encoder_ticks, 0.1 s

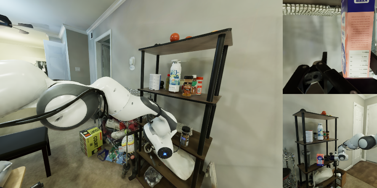R joints -9 66 0 -67 119 123 -138, 892 16 -249, 78 62 -9, -63 78 2, 70. Camera 289 -379 124, 67 71 -20, 73 -68 5
1949,2797,2048,1290,3403,3448,483,70

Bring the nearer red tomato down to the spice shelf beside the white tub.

1915,2668,2039,1092,3383,3396,432,70
